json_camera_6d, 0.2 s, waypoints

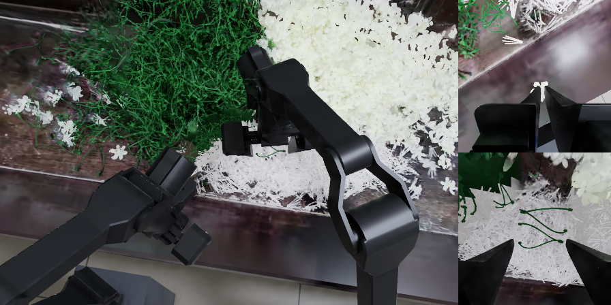R 82 -3 848, 4 41 91, 100 -8 0, 70. L -110 130 799, 12 25 96, 77 59 -25, 4. Camera 817, 0 -38 -92
{"right": {"position": [0.082, -0.003, 0.848], "rotation": [-0.070, -0.911, 0.407, 0.997, -0.078, -0.005], "gripper": 0.070}, "left": {"position": [-0.110, 0.130, 0.799], "rotation": [0.625, -0.771, 0.119, 0.771, 0.587, -0.247], "gripper": 0.004}}

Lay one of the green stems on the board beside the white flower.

{"right": {"position": [0.082, -0.003, 0.848], "rotation": [-0.070, -0.911, 0.407, 0.997, -0.078, -0.005], "gripper": 0.065}, "left": {"position": [-0.110, 0.130, 0.799], "rotation": [0.625, -0.772, 0.118, 0.771, 0.587, -0.247], "gripper": 0.017}}
